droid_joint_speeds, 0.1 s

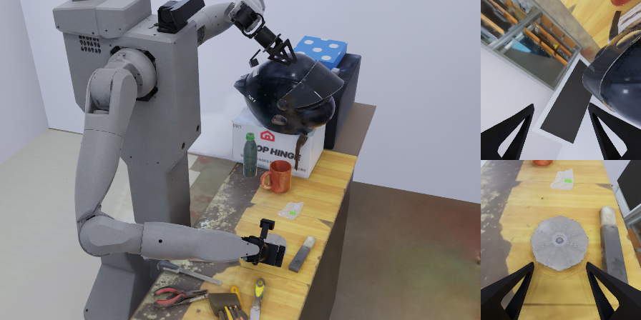R joints -8 -45 30 93 -2 -9 65, 476 -177 31, 0 70 -71, 100 0 0, 89. L joints 77 77 -55 -149 -30 18 86, 415 223 535, 78 1 -62, -40 78 -49, 89. Camera 855 -1446 1308, -29 77 -56, 94 35 0

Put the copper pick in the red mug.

[-0.08, -0.18, 0.02, 0.23, 0.08, 0.02, 0.29, 0.00, 0.00, 0.00, 0.00, 0.00, 0.00, 0.00, 0.00, 0.02]
